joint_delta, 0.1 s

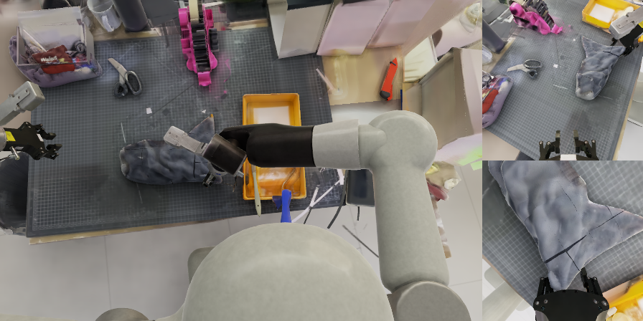R joints 85 7 -110 -84 127 49 -39, 366 81 31, 11 16 -98, 81 -59 -1, 50. L joints -127 73 140 -72 -45 14 -70, 440 447 194, 21 -39 -90, -89 -46 0, 24. Camera 116 30 1066, 26 -3 -97, -10 -99 0

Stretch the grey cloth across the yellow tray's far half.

R508503503494504499494460 L500500500500500500500501
